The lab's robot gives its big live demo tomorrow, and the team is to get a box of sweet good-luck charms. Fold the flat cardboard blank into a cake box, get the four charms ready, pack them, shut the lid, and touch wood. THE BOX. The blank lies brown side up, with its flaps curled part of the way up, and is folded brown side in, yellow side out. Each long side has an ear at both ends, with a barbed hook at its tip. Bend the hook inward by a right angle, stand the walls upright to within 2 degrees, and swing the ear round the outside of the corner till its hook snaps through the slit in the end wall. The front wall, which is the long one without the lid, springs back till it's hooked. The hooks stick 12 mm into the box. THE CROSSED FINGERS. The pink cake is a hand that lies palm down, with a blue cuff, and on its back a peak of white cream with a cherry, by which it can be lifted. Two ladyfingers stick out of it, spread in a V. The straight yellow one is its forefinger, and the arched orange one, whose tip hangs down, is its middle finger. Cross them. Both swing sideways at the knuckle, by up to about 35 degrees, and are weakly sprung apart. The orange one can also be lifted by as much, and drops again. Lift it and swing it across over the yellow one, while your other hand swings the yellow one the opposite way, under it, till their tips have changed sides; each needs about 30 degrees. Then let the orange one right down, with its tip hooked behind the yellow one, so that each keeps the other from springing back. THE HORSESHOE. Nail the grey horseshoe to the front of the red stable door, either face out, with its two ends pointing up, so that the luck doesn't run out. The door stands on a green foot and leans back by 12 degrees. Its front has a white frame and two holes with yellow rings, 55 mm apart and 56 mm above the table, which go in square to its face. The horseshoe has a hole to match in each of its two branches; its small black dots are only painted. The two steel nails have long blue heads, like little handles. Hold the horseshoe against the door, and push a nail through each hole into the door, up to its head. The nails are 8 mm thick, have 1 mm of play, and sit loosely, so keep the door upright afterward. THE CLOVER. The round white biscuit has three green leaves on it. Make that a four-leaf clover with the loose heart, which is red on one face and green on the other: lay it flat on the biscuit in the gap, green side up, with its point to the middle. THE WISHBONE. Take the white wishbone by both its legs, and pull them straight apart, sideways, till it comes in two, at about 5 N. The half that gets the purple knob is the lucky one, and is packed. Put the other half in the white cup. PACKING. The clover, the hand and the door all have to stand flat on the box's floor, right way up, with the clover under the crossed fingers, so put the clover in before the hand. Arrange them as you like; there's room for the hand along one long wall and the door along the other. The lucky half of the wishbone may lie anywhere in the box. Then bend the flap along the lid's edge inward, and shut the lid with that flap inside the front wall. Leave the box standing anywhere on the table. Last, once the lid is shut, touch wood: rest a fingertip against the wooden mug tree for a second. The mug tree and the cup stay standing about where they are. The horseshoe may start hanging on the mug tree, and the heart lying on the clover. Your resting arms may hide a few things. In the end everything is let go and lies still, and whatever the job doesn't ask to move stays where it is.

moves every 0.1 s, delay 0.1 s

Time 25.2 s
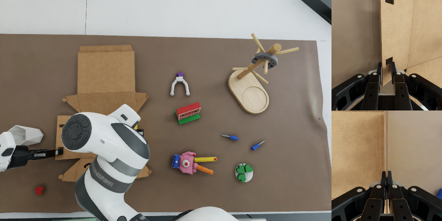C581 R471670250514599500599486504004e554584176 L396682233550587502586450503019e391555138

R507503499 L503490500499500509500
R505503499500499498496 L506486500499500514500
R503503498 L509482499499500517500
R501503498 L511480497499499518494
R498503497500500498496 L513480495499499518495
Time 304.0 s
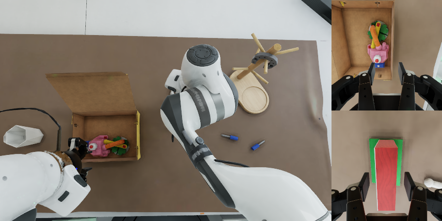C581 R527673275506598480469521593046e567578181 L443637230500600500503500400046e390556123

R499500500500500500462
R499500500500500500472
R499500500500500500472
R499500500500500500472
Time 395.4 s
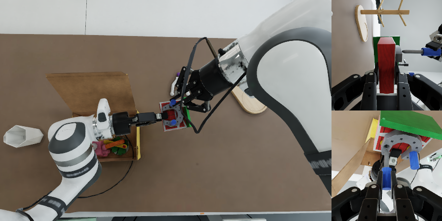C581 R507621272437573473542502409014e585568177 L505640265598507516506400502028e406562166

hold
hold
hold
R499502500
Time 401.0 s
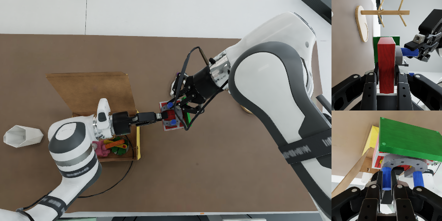C581 R505632272437573472542502409014e584569178 L505640265598507517507400502028e406562166

R501499498501501500526
R501499498501501500526 L501500498
R501498499501501500516
R502494499
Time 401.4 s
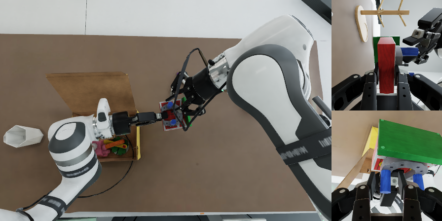C581 R505633272437573473542502409039e584569177 L505640265598507517506400501028e406562166

R502492500
R502491500
R502492500
R502492500
R502493500
R502492500
R502492500
R502492500
R502492500
R508481502
R514471504
R519463506
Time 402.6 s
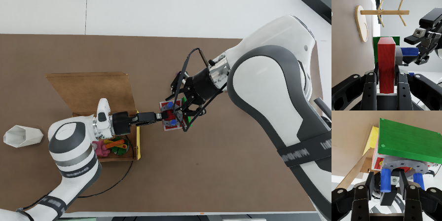C581 R506631272437573474541503409040e585568177 L505640265598507516506400502028e406562166

R523459507
R524458509
R523459511
R516471509497500499500
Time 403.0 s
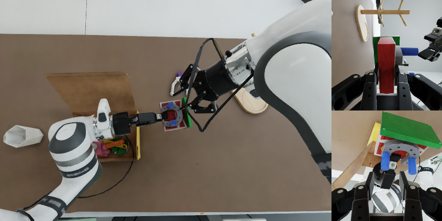C581 R511621273436573475541506409040e587567175 L505640264598507516506400502028e406562166

R509483507497500498500
R504493505496500498500
R502498505496501498500
R501500505496501498500
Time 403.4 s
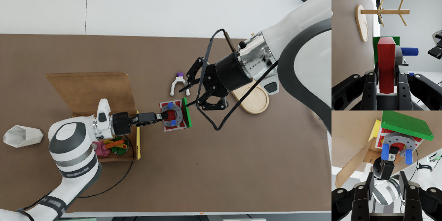C581 R514615274436572475542506409040e588567175 L505640264598507516506400502028e406562166

R501500506497501498500
R501500506497501498500
R501500506497501498500
R501500506497501498500
R501500506497501498500
R501499506497500498500
R502498506
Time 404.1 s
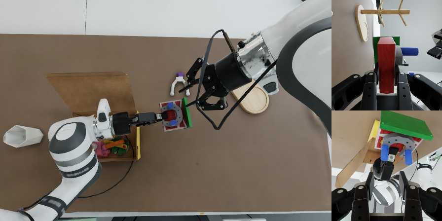C581 R514615274436572474541504409040e588567176 L505640264598507516506400502028e406562166

R502497505
R501496503
R501495502
R501494501
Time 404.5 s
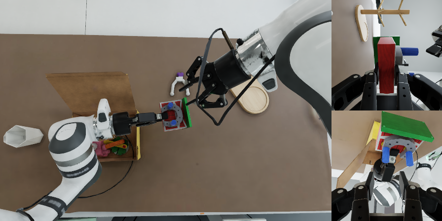C581 R514616275436572473541502409040e587569178 L505640264598507516506400502028e406562166

R501495501
R501495501
R501496501
R501496501
R510501490 L498493500497497503490
R519507480 L496485500494493505490
R526511472 L494481500492491507490
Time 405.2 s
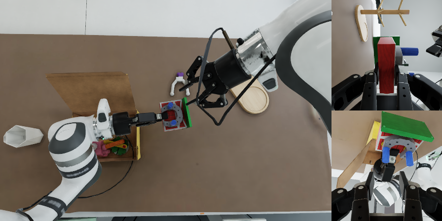C581 R515616275436572473541502409040e588568178 L505640265598507517507400502028e406562165

R533513463 L494475498490489508490
R536514458503499500500 L493474496489488508490
R536513458505500499500 L493476497490488508490
R536515456505500499500 L492478497490488507490
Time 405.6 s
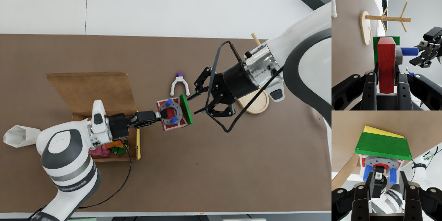C581 R522621268436571470541499409040e590565172 L504633265595516525514402511028e406559156

R536517455505499499500 L491480499490489507490
R535517456505499499500 L491483500490489507490
R536518457505499499500 L489485501490490507490
R536519457505499499500 L488486500490490508490
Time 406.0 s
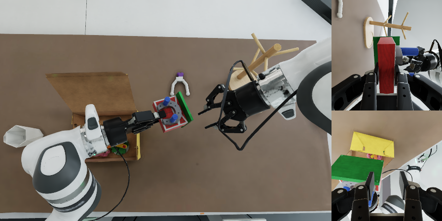C581 R530625258436571471541499409040e594559162 L502627264591524534518404522028e405556146

R535518458505499500500 L487488499491491509490
R526513468505500500500 L483487499490489510490
R518508477505500499500 L480485498489487512490
R511504485506499499500 L474485497488485513490
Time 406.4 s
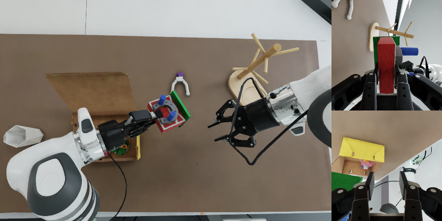C581 R537629250436571471540499409040e597556154 L499624263585535539521409534028e404555140

R507503490506498499500 L471484496487484513490
R507503492505498499500 L466486495487483513490
R507504493505498499500 L463487495487482513490
R507504493505499499500 L458490496487481514490
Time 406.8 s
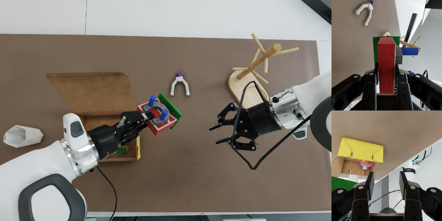C581 R538629248436571471540499408040e598556152 L492621261574552544526419552028e403555131

R506503493505499499500 L454492497487480514490
R506503493505499499500 L453494497488479514490
R506502493505498499500 L454495496488480514490
R506502493505498499500 L457497496488481515490
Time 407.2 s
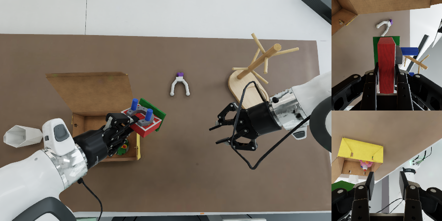C581 R538629248436571471540499408040e598556152 L480621258557568546525432569028e404556122

R506502493505498499500 L460498498488481515490
R506502493505498499500 L464500500489482514490
R506502493505499499500 L468501503490482513490
R506502493504499499500 L473501505491483513490
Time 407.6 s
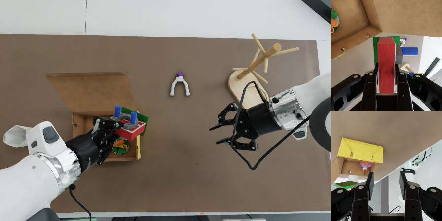C581 R539630248436571472541500409040e598556152 L469625254539582542520448583028e410558115

R504501494503500499500 L477501508492484513490
R503500495 L482503510492485512490
R502501497 L484504511493486512490
R502501497 L487507513493486511490
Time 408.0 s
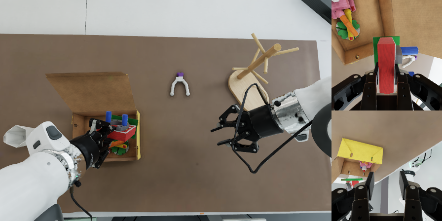C581 R539630247436572473541502409040e598555150 L463632251523591535512462592028e415559115

R502502497 L490507515494488510490
R502502497 L493506517495489509490
R502501497 L497499519497493506490
R502501498 L499497521498495505490
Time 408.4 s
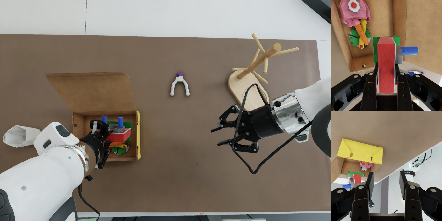C581 R539630247436572473541502409040e598555150 L459638249510595528503471596028e419560117

R501501498 L500495521498496504490
R502501498 L499495521498496504490
R501501498 L500495521498496504490
R501501497 L500495521499496504490
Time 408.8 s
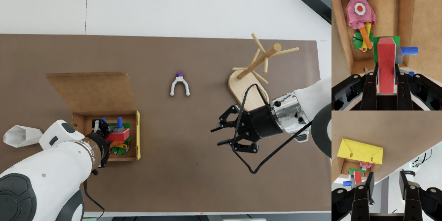C581 R539630247436572473541502409040e598555150 L458641249505597524499476597028e420559120

R501501497 L500495521499496504490
R502501497 L501494521499497503490
R502501498 L502491521
R502501498 L502488521
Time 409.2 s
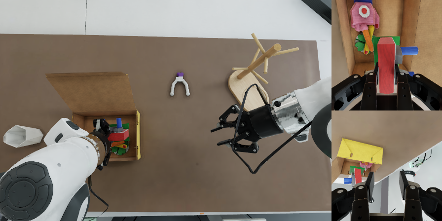C581 R539630247436572473541502409040e598555150 L457644249501598520495480598028e420559123

R502501498 L502486521
R502501498 L502486521503500501490
R502501498 L502486520503500501490
R501500497 L502486520503500502490
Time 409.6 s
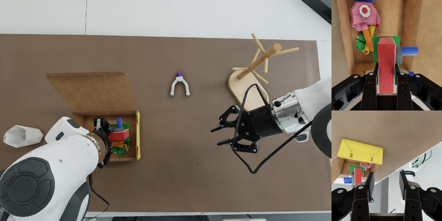C581 R540630247436572473541502409040e598555150 L457644249501598519494481598028e420559124

R500500497 L502486520503501502490
R500499498 L502486520503501501490
L502486520503501501490
L502485521503501501490
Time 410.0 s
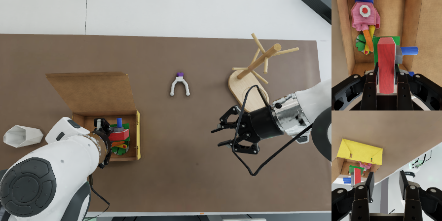C581 R540630247437573474541503409040e598555149 L457644249500598520494481598028e420559124

L502485521503501501490
L502485521503501501490
L501489520503501501490
L501492520503501501490
L502496519
L503499517
